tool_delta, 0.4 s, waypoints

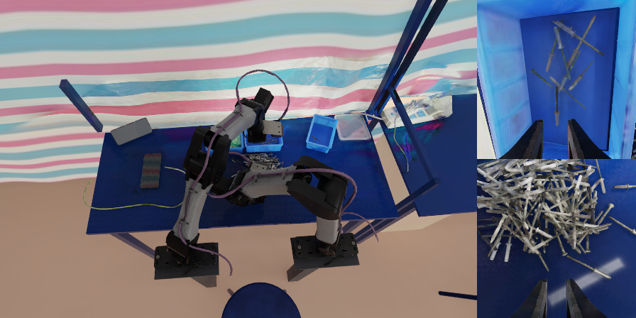R 46 929 399, 29 79 54, 92 -9 -37, 13. L 58 917 601, 16 96 23, 1 23 -97, 17. Camera 973, -2 88 48, 100 2 0

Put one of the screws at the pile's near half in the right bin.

R501503503501505501501 L481507440498498491501
